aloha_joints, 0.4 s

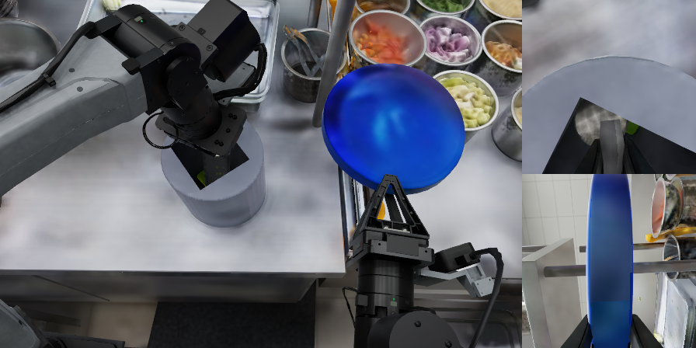R joints 63 41 13 31 65 89, 232 -165 240, 100 -4 2, 3 3 -100, 24. L joints -35 104 94 -67 -3 -15, 323 61 157, 21 -8 -97, -34 -94 1, 15. Camera 44 -37 667, 41 4 -91, 11 -99 0
[-0.616, 1.823, 1.647, -1.175, -0.054, -0.263, 0.16, 1.094, 0.708, 0.225, 0.541, 1.131, 1.552, 0.24]

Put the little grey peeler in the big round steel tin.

[-0.602, 1.821, 1.569, -1.096, -0.045, -0.246, 0.10, 1.094, 0.708, 0.225, 0.541, 1.131, 1.552, 0.13]
